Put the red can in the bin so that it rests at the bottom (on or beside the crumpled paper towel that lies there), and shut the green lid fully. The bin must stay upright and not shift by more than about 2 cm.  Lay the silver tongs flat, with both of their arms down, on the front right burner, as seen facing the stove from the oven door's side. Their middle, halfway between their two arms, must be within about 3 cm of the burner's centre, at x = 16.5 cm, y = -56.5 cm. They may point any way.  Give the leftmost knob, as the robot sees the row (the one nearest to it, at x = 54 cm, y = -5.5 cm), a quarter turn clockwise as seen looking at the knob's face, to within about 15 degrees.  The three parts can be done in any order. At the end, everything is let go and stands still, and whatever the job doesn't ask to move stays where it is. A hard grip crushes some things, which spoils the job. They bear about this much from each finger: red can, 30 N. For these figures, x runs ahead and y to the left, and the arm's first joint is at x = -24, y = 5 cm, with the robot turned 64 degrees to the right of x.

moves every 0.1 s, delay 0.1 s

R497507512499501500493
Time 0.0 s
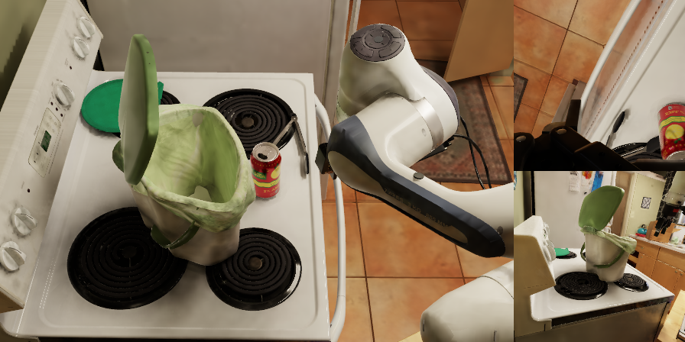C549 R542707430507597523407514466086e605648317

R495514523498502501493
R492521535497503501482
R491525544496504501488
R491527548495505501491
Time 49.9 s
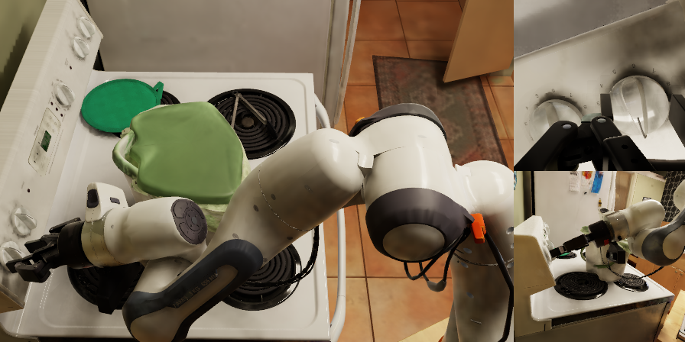C549 R396720394413548513471473408044e544646373

R500500500500500500464
R500500500500500500474
R500500500500500500484
R498499498500499500491
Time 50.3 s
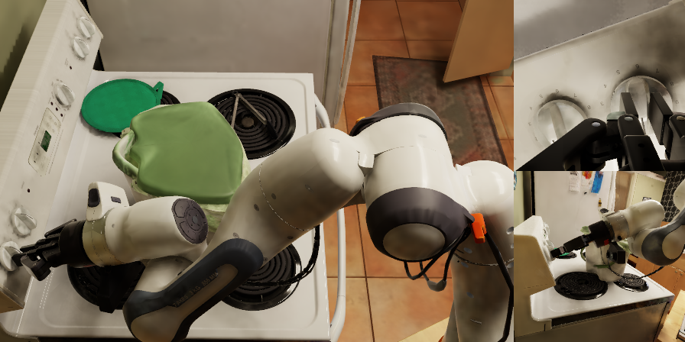C549 R397721395413548513471473408017e544646373

R498499498500499500491
R498499498500499500491
R498499498
R498499498
R498499498
R498499498
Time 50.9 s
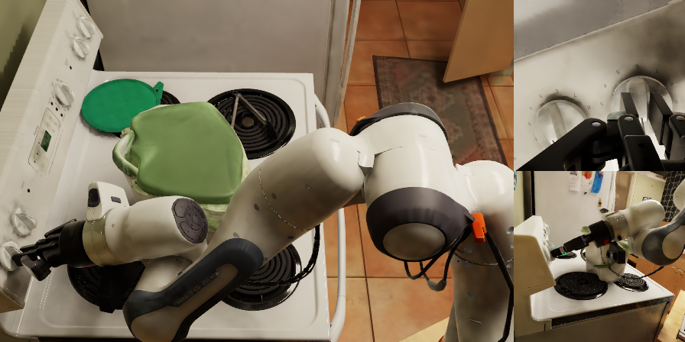C549 R397721395413548513471473408017e544646374

R497499498493503501490
R496500498486508503490
R496500498473515504490
R496500499463521506490
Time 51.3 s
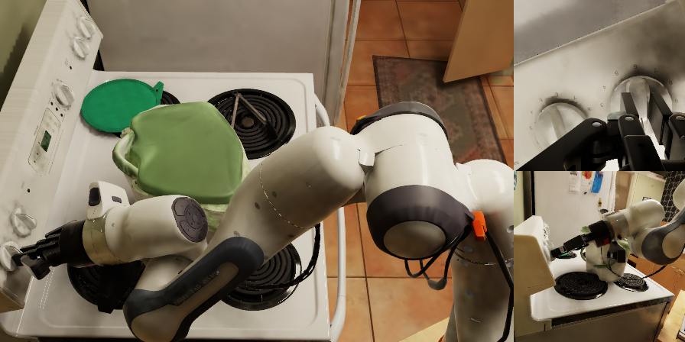C549 R397721394413548513467463413016e544646374

R496500499456524507490
R496500500453526507490
R496501501452527507490
R496501502451528507490
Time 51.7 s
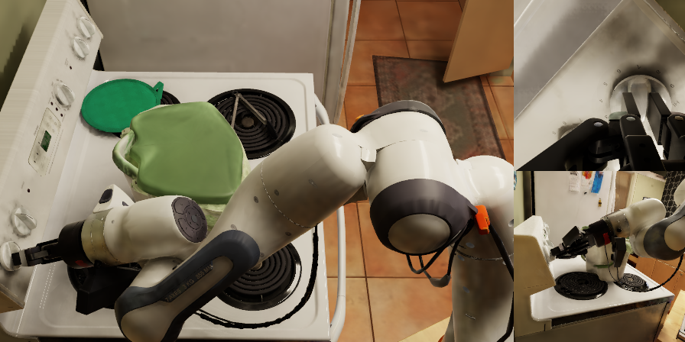C549 R397720393413548512452426452015e545646376

R496502503451528508490
R496503504450528508490
R497504504459524506490
R497505505467519505490
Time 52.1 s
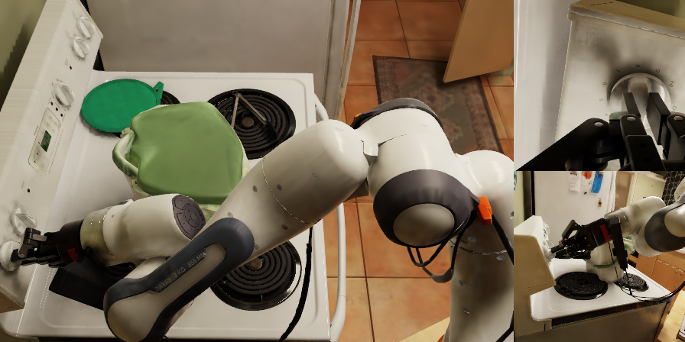C549 R397719393413548512451413496014e545646377

R497506505479513503490
R497507505487509502490
R497507505492507502490
R497507505494505501490
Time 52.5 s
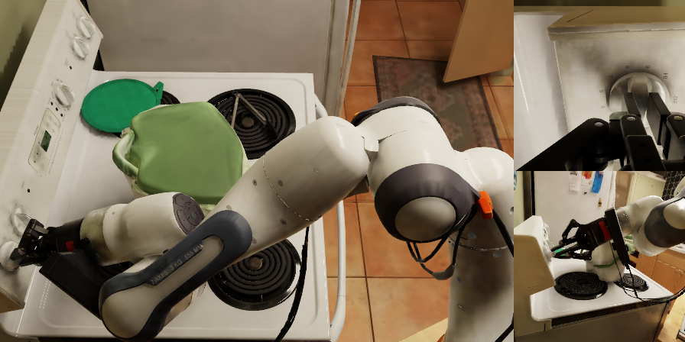C549 R397719393413548512453412512014e545646379

R497507505495505501532
R497507505495505501532
R497507505496504501531
R496504505498503501521
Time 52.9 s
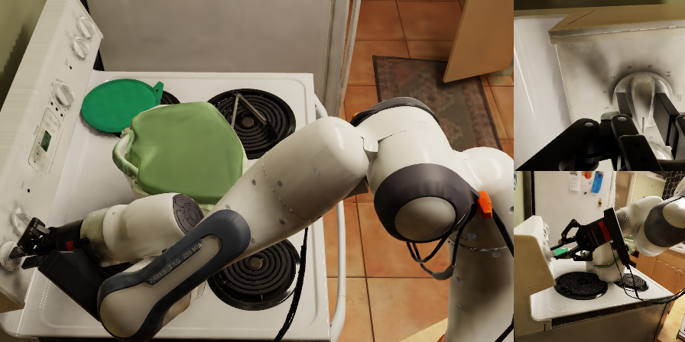C549 R397721393414549512453413517039e545647379

R496501504500502502512
R498499503
R499498501
hold
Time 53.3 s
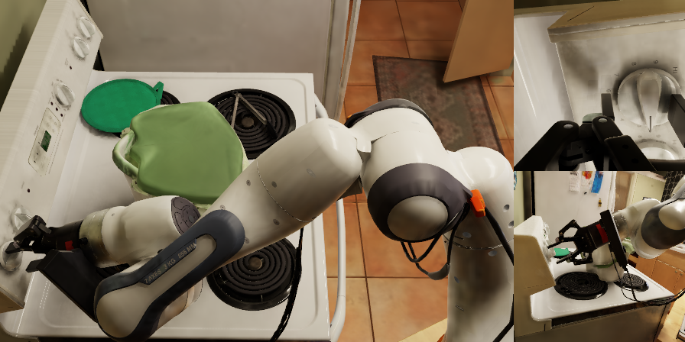C549 R396721394413548513455413518046e543648379

R500498499
hold
hold
hold
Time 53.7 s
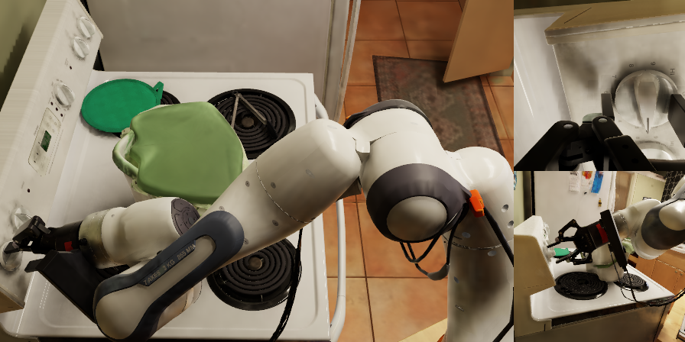C549 R395720394413547513456412518046e544647380

hold
R510496501
R518493500
R536482500
R554472500
R551476500
R542487501501500496500
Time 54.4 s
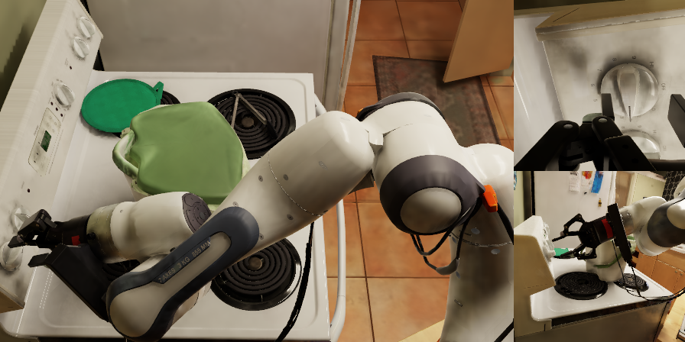C549 R401713394411544513459411518046e549644380

R531500499501500495500
R520506497500499495500
R514507498499499495500
R512506499499499496500
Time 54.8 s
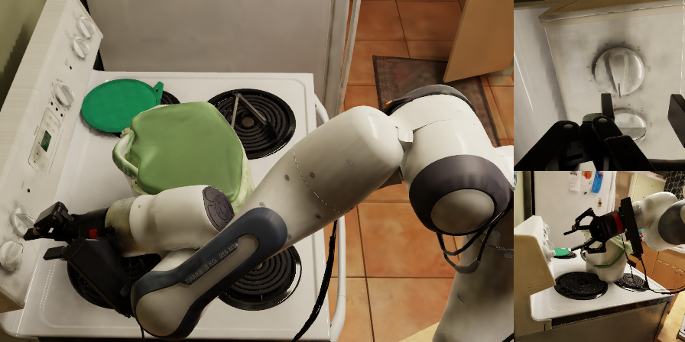C549 R407712394412546513457412517046e556640377

R510503500500500497500
R507500500
R504499498
R501498499
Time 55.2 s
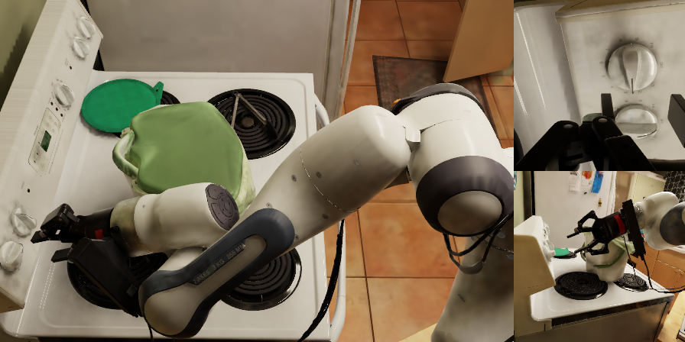C549 R409713394413548513455412517046e557639376

hold
hold
R498501501
R498501501
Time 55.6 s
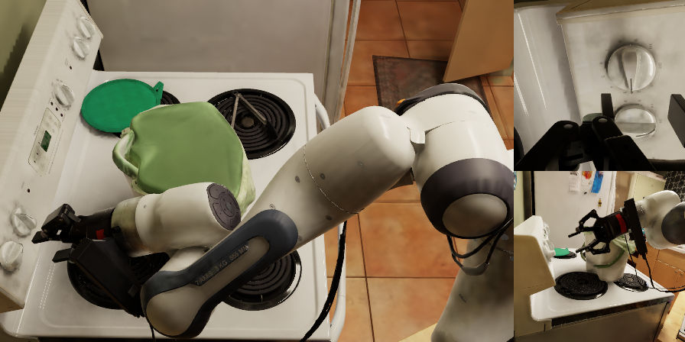C549 R409712394413548513455413517046e558639376

R498501501
R498500500
R498500500
R498500500
R498500500
R498500500
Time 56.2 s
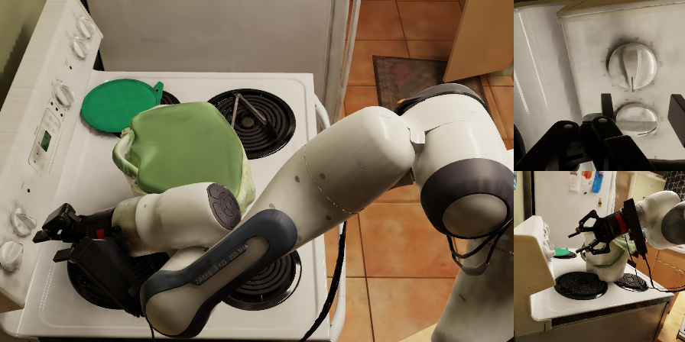C549 R410713394413548513455413518046e558639376

R498500500
R498500500
R498500500
R498500501
R498499501
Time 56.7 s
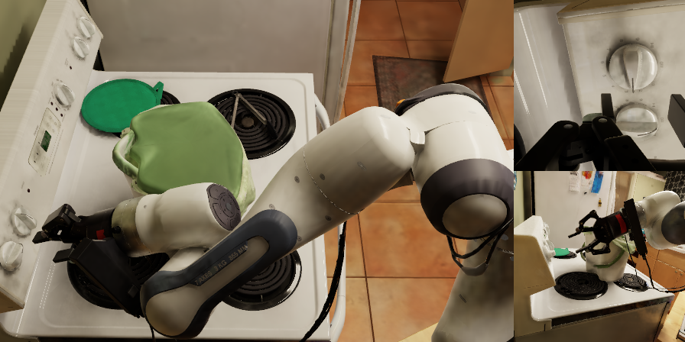C549 R409713394413548513455413517046e558639376

R498499501
R498500501
R498500500
hold
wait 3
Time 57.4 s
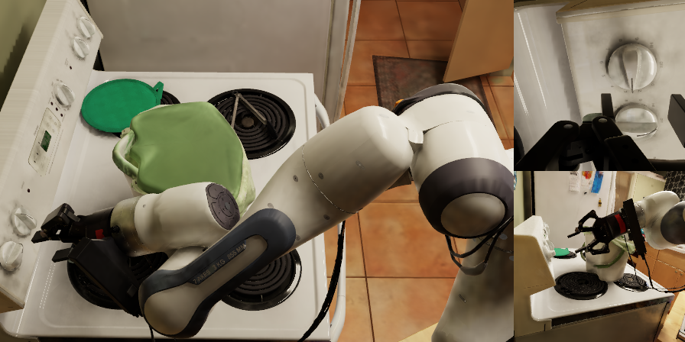C549 R409713394413548513455413517046e557639376

hold
hold
hold
hold
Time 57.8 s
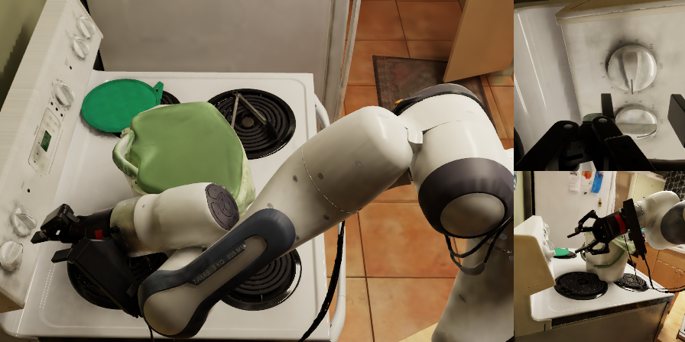C549 R409713394413548513455413517046e557639376

done
